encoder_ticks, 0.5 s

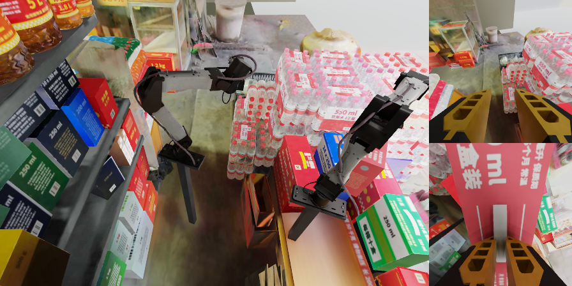R joints -27 93 91 -83 -1 -18, 271 -443 602, 9 -2 -100, -16 -99 0, 10. L joints -45 69 57 -25 -50 -27, 319 173 674, 91 18 -38, 18 -98 -4, 35. Camera -547 -77 1250, 61 24 -75, 37 -93 0
1739,3107,3088,1098,2035,1847,10,1536,2832,2701,1762,1478,1736,35

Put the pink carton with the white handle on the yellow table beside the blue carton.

1555,3091,3121,1087,1961,1514,0,1641,2787,2760,1703,1484,1744,36
